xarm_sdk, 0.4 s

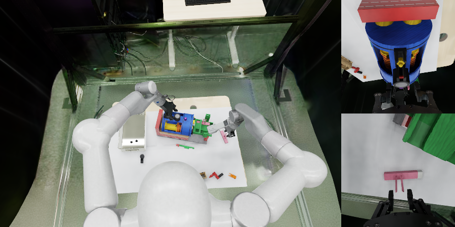R 430 -330 92, 0 0 -100, 97 23 0, 25. L 511 -22 227, -12 -47 -87, 97 -24 0, 43. Camera 30 4 1229, 43 -1 -90, -6 -100 -2
right.set_servo_cartesian([430.5, -329.5, 91.8, 179.9, 0.0, 103.3])
right.set_gripper_position(302)
left.set_servo_cartesian([510.8, -22.0, 226.8, -179.9, 29.2, 76.2])
left.set_gripper_position(514)

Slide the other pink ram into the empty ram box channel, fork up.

right.set_servo_cartesian([430.1, -328.9, 74.6, 180.0, -0.1, 103.3])
right.set_gripper_position(305)
left.set_servo_cartesian([510.8, -22.1, 226.9, -180.0, 29.3, 76.2])
left.set_gripper_position(506)
